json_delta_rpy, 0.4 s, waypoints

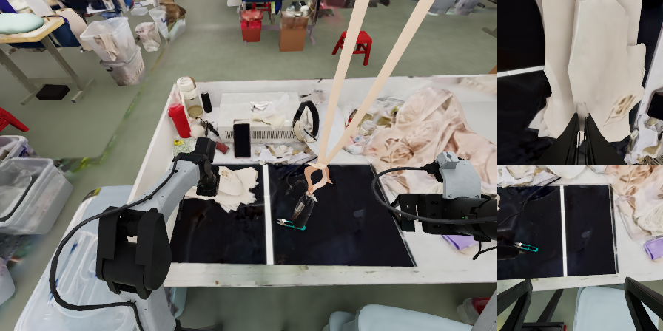R 278 -351 321, 50 -1 -87, 2 -100 2, 98. L 456 152 79, 30 -1 -95, 95 -2 30, 9. Camera 82 -24 716, 60 6 -80, 7 -100 -3

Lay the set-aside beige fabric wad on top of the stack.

{"right": {"position": {"x": 0.0, "y": 0.1, "z": 0.0}}, "left": {"position": {"x": -4.7, "y": -3.1, "z": -3.5}, "rotation": {"roll": 0.2, "pitch": -3.7, "yaw": 1.0}, "grip": 0.00}}
